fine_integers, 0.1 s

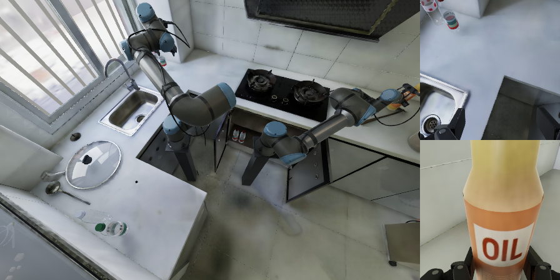R 398 -1285 102, 34 -83 -43, -93 -38 0, 57. L 369 366 419, 49 2 -87, 1 -100 -2, 87. Camera -562 7 977, 52 7 -85, 8 -100 -3
39791,-128508,10175,18676,-12541,11779,5699,36932,36619,41945,-30202,-141,-7897,8718

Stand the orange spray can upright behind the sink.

39380,-127476,14191,18667,-12537,11789,1711,36933,36620,41947,-30202,-141,-7897,8721
